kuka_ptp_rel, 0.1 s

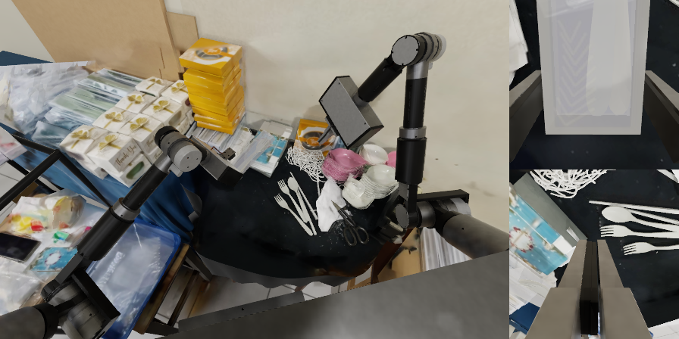R joints 135 -78 -89 -98 31 131 93, 556 -305 214, 18 25 -95, -96 -17 -23, 0. L joints -114 -104 142 -91 -13 86 -1, 577 -48 105, 24 -44 -87, -84 -54 4, 47. Torso joints 551. Base. Head -12 57. Camera 146 -19 723, 56 -13 -82, -21 -98 0

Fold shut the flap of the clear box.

L: PTP_REL {A1 -2.96, A2 -0.88, A3 0.96, A4 3.81, A5 -0.97, A6 1.07, A7 -5.78}
L: GRIP(43.9)
